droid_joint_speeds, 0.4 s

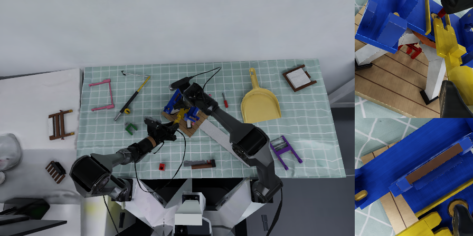R joints 42 117 -101 -5 61 18, 366 8 126, 22 12 -97, 45 -89 -1, 7. L joints -35 90 -18 13 -43 -41, 266 66 114, 62 -65 -44, -42 -75 51, 21. Camera 0 -11 1062, 30 6 -95, 1 -100 -6

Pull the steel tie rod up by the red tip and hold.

[0.00, 0.00, 0.00, 0.00, 0.00, 0.00, 1.00, 0.01, 0.10, -0.12, 0.02, 0.01, -0.02, 1.00]
